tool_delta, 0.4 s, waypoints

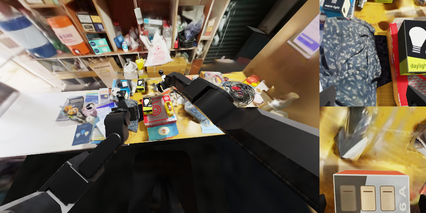R 32 556 505, -25 91 34, 82 1 57, 97. L -168 434 227, -8 76 65, 99 0 13, 73. Base. Camera 629, 0 86 50, 100 0 0

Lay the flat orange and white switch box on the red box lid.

R504495513501503498501 L500500500500500500501 B500500500
